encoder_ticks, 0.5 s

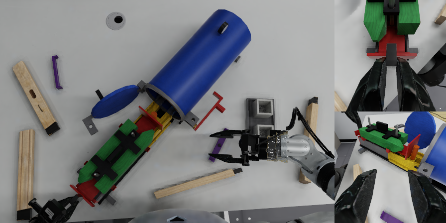R joints -56 -86 108 -7 68 -44 46, 201 -98 146, 13 95 -28, 99 -13 0, 38. L joints 85 50 42 -38 -36 0 -46, 88 228 115, 51 -47 -72, -68 -73 -1, 10. Camera 123 12 839, 23 -1 -97, -4 -100 0
1406,1065,3281,1965,2825,1543,2566,38,3014,2622,2522,1614,1643,2051,1529,10

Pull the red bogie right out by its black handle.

1414,1064,3281,1960,2835,1540,2568,39,3014,2622,2522,1614,1643,2051,1529,4
